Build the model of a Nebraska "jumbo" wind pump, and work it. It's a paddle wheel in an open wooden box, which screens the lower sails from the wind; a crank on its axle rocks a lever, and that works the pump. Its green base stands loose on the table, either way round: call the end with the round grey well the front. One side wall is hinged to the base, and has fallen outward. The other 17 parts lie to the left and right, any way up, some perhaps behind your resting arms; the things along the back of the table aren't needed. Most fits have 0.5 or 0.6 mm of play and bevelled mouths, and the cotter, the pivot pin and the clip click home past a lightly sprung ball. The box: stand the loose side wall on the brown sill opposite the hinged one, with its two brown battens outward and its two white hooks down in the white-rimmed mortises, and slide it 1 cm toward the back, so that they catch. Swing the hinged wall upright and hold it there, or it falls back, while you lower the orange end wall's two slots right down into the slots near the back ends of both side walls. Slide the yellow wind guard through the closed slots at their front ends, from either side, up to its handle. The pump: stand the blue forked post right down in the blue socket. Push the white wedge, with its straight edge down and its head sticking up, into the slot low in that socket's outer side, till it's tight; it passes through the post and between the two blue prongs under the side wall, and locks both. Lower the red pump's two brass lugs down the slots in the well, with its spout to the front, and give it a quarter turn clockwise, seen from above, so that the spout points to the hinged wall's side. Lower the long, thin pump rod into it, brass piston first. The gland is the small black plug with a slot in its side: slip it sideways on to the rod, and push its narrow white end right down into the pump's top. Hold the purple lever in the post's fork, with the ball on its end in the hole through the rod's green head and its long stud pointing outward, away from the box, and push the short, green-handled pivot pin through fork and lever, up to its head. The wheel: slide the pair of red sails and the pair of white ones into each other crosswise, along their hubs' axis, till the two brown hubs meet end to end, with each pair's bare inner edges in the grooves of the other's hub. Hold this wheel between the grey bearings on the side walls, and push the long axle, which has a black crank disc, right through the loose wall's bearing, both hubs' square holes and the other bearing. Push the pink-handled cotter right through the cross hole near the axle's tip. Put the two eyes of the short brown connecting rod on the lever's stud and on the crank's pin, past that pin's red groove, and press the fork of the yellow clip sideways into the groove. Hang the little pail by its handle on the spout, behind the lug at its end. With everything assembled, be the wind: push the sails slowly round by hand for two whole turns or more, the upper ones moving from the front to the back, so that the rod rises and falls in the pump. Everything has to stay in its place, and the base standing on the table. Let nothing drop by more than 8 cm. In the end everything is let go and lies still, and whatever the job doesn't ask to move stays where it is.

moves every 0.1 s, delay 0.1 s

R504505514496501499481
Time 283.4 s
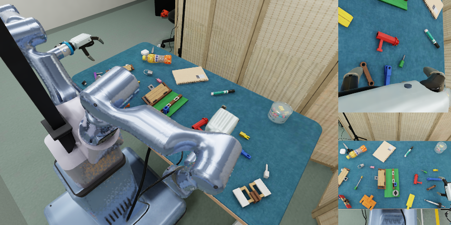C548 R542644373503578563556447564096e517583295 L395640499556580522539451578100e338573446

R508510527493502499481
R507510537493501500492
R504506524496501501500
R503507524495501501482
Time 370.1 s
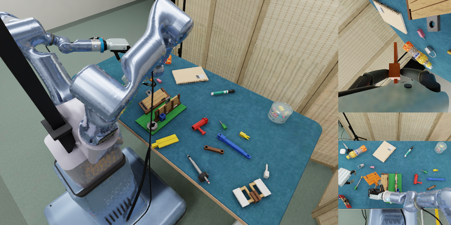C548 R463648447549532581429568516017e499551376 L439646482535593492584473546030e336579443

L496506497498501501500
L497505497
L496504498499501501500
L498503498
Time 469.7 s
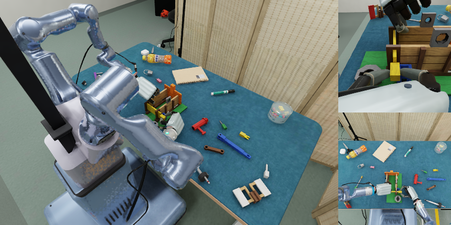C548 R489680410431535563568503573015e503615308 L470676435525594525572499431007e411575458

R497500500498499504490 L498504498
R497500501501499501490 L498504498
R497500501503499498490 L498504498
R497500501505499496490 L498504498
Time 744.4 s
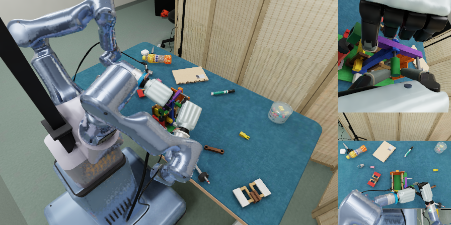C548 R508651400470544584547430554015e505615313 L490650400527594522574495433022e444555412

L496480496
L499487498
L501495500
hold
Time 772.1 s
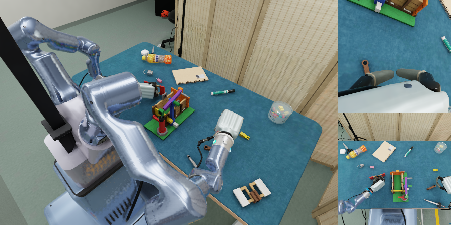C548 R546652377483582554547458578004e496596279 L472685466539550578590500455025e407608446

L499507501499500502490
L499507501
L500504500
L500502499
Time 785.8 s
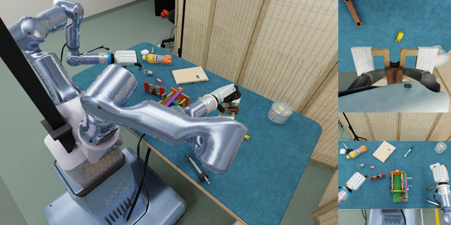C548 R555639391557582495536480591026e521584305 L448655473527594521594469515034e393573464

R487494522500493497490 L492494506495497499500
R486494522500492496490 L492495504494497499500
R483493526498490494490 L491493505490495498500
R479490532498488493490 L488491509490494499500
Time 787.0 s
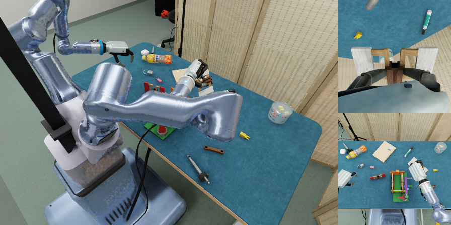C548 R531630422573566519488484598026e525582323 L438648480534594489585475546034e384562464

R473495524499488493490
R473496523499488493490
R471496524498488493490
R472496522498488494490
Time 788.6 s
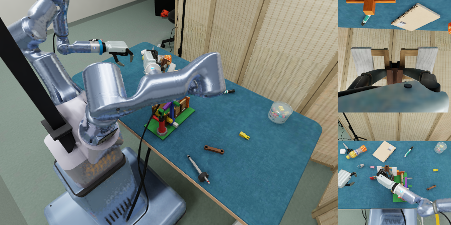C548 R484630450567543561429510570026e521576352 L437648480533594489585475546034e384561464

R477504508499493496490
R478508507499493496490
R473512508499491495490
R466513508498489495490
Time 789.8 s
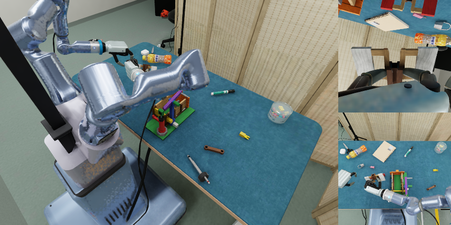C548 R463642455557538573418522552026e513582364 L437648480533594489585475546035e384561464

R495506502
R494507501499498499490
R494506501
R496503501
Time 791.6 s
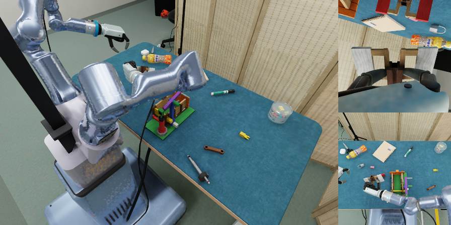C548 R461645455556537574417523551026e512583365 L432623485513598486585497553035e381526446

L503466506501496519495e476457447
L507473502501496519495
L515482495500496518495
L519488492500496518500
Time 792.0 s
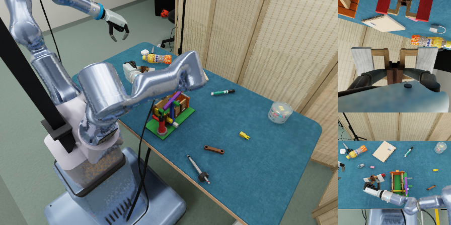C548 R461645455556537574417523551026e512583365 L433615485491598484579517559028e378514433

L525497484499496519500
L527504482500497521500
L529514474496494516500
L526519477498497514500
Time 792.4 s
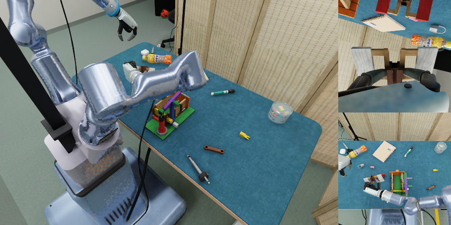C548 R461645455556537574417523551026e512583365 L443616478468593480567537564027e388514431

L527520478499498513500
L524524480499498511500
L522527481499499509500
L518526484499499507500
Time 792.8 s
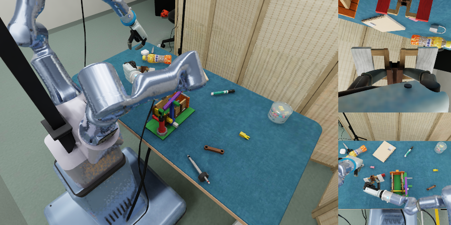C548 R461645455556537574417523551026e512583365 L452625471455586478558548566027e407518430

L515521487499499506500
L509518491499499504500
L506517494
L503516496
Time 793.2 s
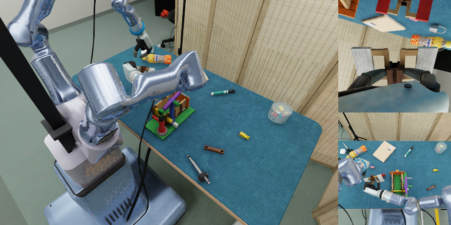C548 R461645455556537574417523551026e512583365 L456633468451583476555551566027e417523429

L503512498
L502509498500501501500
L503508498
L503508498
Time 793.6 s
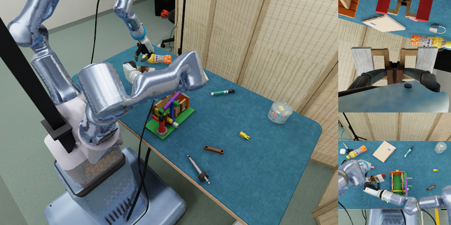C548 R461645455556537574417523551026e512583365 L457637467450583476555552566027e421526429

L502508499500499501500
L502508499
L502506498
L501503498
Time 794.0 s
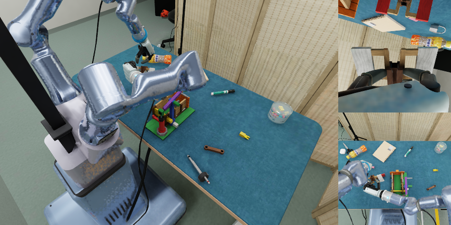C548 R461645455556537574417523551026e512583365 L457639467449582476553553566027e423527428

hold
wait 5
L498504498
L495509497
L493510497
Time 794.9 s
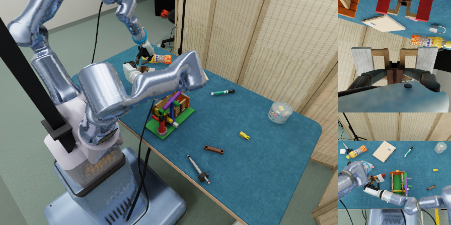C548 R461645455556537574417523551026e512583365 L457641466450583475553552567027e424528428

L494508497
L496507497
L496506497500500500500
L496506498
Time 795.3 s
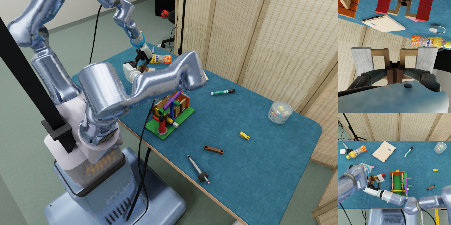C548 R461645455556537574417523551026e512583365 L455644465450583475553552567027e425529426

L496506498
L497505498
L498502499500500501476
L499500499501500500476
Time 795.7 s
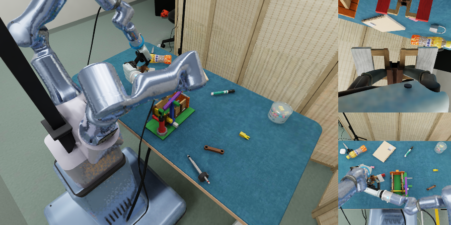C548 R461645456556537574417523551026e512583365 L453646465449583475553552567006e427529425

hold
hold
hold
hold
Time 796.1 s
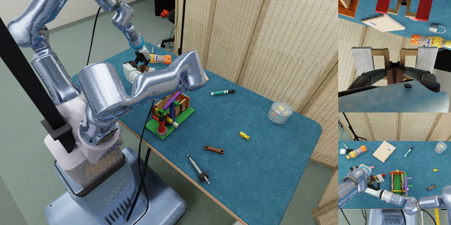C548 R461645456556537574417523550026e512583365 L453646465450583476553552568006e427529424

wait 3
R501500500500500500518
R501500500500500500518
R501500500500500500515
hold
hold
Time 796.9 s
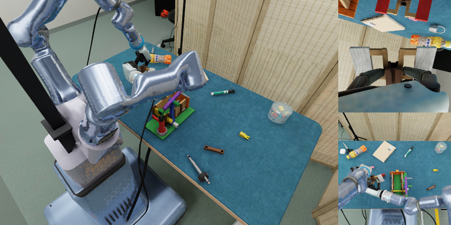C548 R461645455555537574417523550033e512583365 L454646464450583476553552567006e427529423

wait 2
R497498495
R493496491
R491495489
R494496494
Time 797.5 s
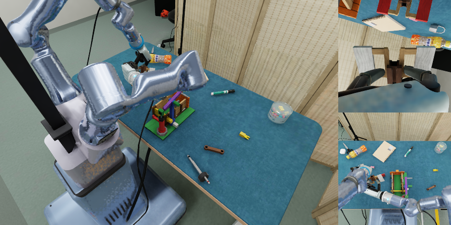C548 R459644452556537574417523551033e512583365 L454646464450583476553552567006e427529423

R495497495
R495496495
R493496494
R494496495
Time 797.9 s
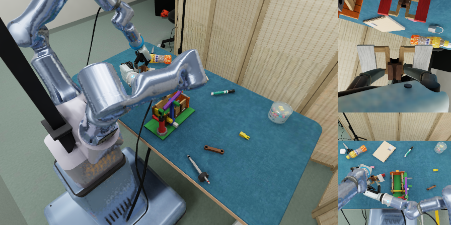C548 R458643451556537574417523551033e512582365 L453646464450583476553552567006e427529423

R494497494
R495497495
R496498497
R498498499
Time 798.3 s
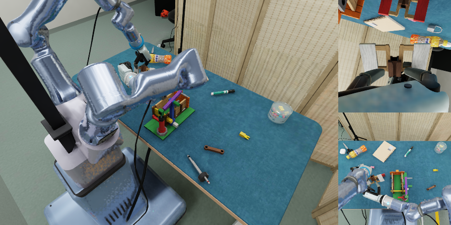C548 R457642449556537574417523551033e512582365 L453646464450583476553552567006e427529424

R498499499
R498499499
R498499500
R498499500
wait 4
R509492492501503505500
R519484484501506511500
R520485487501506510500
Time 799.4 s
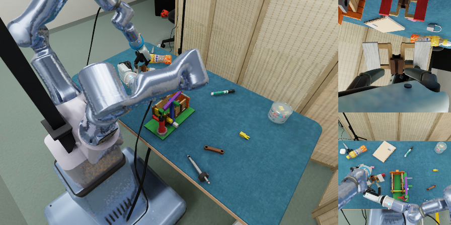C548 R459639446555542572417517553033e515582361 L453646464450583476553552567006e427529424

R523490486501507510500
R525493480501508514500
R521496485501506510500
R521498485501506509500
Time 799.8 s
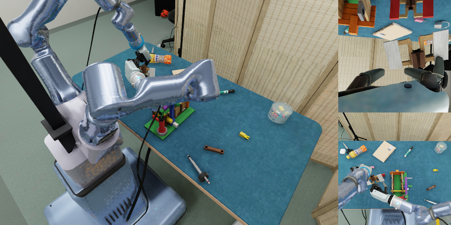C548 R468635440554549568421503561033e521583350 L453646464450583476553552567006e427529424

R524498480501508514500
R520499485501506509500
R521499485501506509500
R524500480501508514500
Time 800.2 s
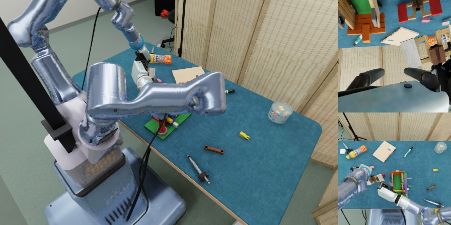C548 R474635434551558564427490567033e523584339 L453646464450583476553552567006e427529424

R521500485501506508500
R520501485501506509500
R524500480501508514500
R522501485500506508500
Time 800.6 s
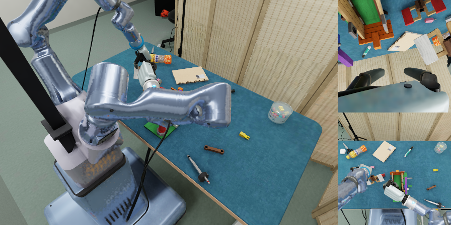C548 R485634426546566559438476575033e525585329 L453646464450583476553552567006e427529424

R521502485501506508500 L511497510502507498499
R524502480501508513500 L521494519504514496499
R521503484500506508500 L517495514503511497499
R521502485501506508500 L516500512503511497499
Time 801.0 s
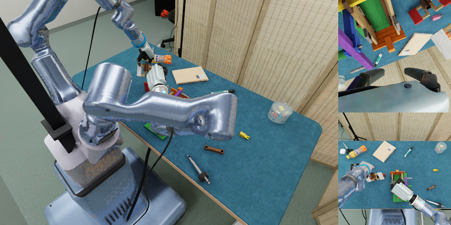C548 R492635420540572557448467579033e525584320 L459644470451586485563546562006e430531420

R525503480501508514500 L521502516504515496499
R522503484500506509500 L514501510504513498499
R521503484501506508500 L515502507504513497499e529530462
R524504480501508513500 L520503510505516495499
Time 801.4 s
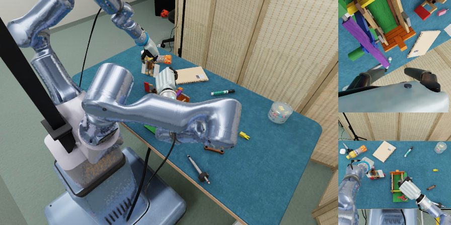C548 R499635415533577555460459582033e524583315 L464645475453588497574541553006e437537413

R521504484500507508500 L515503506503511496499
R520503484500506508500 L512504506502510496499
R524505480501507514500 L513505510504514496499
R522505484500506508500 L510504507502509497499
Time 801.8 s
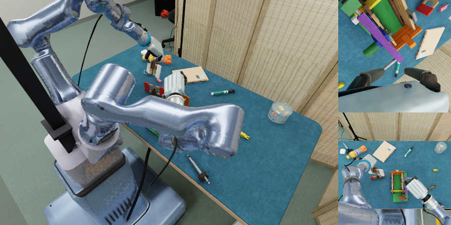C548 R508637408524582552477452585033e523581309 L470646480459590512585534540006e442546410

R520504484500506507500 L510505504502509496499
R523505480501508513500 L512505507504514495499
R521505483500507509500 L508505504502510496499
R521506483500506509500 L506506503502510497499e499508514
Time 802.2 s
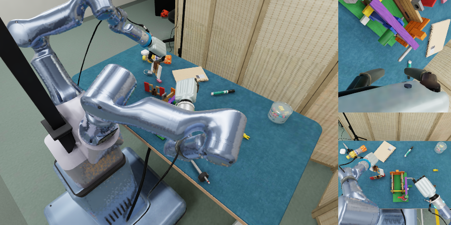C548 R516638401516584551492449586034e522579304 L474648482467592522593527526006e443552414

R524506480501507513500 L510506505504514496499e498510518
R521506483500506508500 L507505502502509496499
R520506484500506509500 L505505501502509496499
R524508480501508513500 L506506501504514495499
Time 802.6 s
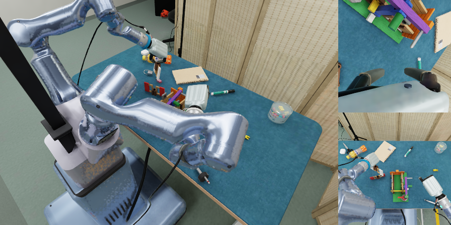C548 R523640396507585552506448585034e521578302 L477649483474592531597522514006e443556419

R522507483500507508500 L503505501502510496499
R520508483500506509500 L502506500502510496499
R523509480500507513500 L505506500504514496499
R521508483499507508500 L502507498502510497499
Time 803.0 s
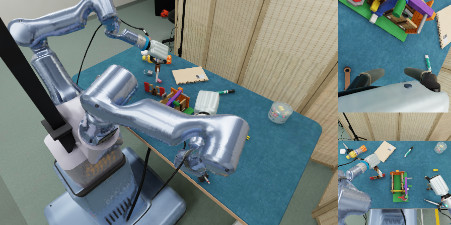C548 R532642389497585552523450583034e520577299 L479652484486591539599516497006e442561425

R520509483500506509500 L501507497503510497499
R523512480501507513500 L502508496504514495499
R521512483499506508500 L500507496502510496499e492509517
R517516485499505508500 L497508495502509497499e492508516
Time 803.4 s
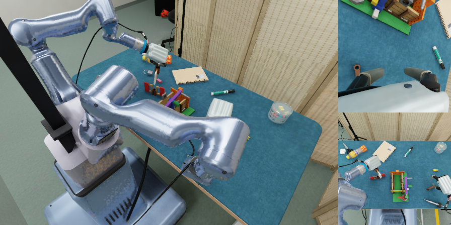C548 R540646382491584553537453580034e519577298 L479655483497589545598512483006e440567431

R518522483500506511500 L500507494503512496499
R518523483499506509500 L499507494502511497499
R508513491499503504500 L496511491503512497499
R502505497 L496514489504516495499
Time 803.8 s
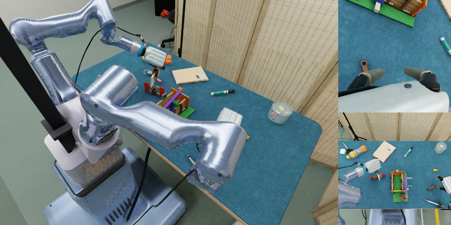C548 R546652378485583554547458578034e519579297 L479657481510586550594509467006e436572436

R500502499 L495520491502511497499
R500502499 L496519496500503499499
R499502499 L499515498
R499502499 L500512499
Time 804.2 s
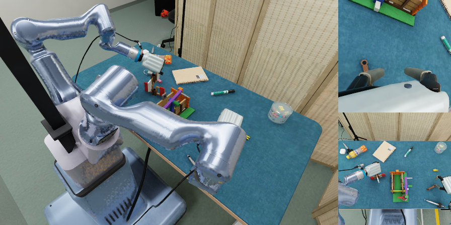C548 R546652378485582554547458578034e519580297 L478664479516585550591507459006e433579440

L500510499500501500499
L500508499
L500507499
L500508499
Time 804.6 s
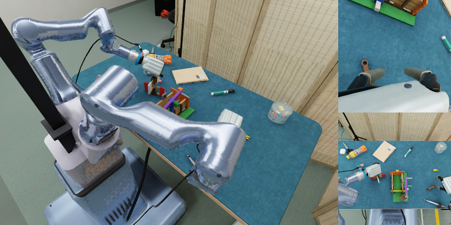C548 R546652378484583554547458578034e519580297 L478667479517585550590507458006e432582440

L500508499
L500505499
hold
hold
